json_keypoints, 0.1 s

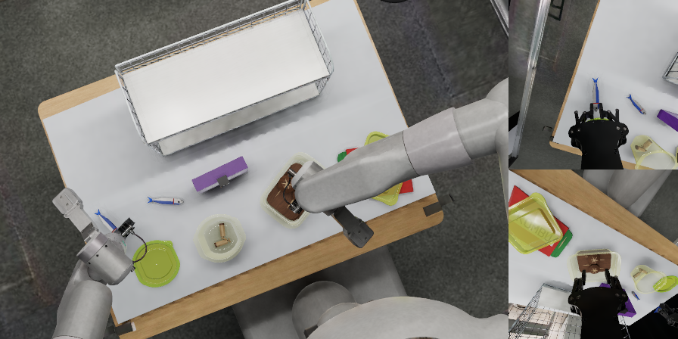R 285 -32 100, -1 1 -100, -48 88 1, 47. L 364 377 48, 19 8 -98, 40 -92 0, 13. Camera 285 88 1378, 7 -3 -100, -38 -92 0
{"right": {"points": [286.5, -33.4, 220.3, 301.2, -61.8, 99.9, 269.2, -3.0, 100.7]}, "left": {"points": [341.1, 367.2, 165.3, 370.3, 361.6, 47.9, 357.2, 392.1, 47.8]}}

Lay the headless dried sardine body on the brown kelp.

{"right": {"points": [286.4, -33.4, 220.2, 300.9, -61.3, 99.8, 269.4, -3.4, 100.7]}, "left": {"points": [342.9, 367.5, 187.4, 371.1, 366.1, 70.2, 361.5, 388.4, 70.1]}}
